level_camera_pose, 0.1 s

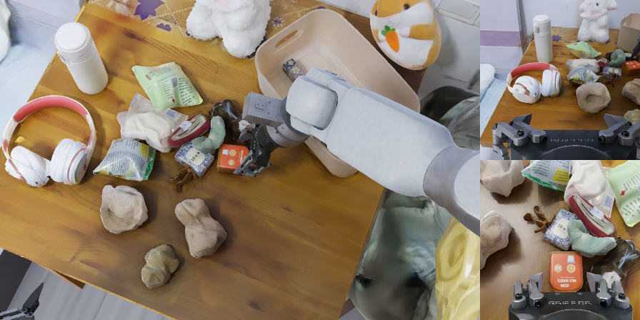R -4 1107 420, -42 91 6, 12 -2 99, 63. L -355 968 173, 24 58 78, 96 0 -29, 102. Camera 1156, 0 94 35, 100 0 0
R499777355458591506512498599063 L411742293524558578596500471102

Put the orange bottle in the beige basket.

R498779355458591506511499599065
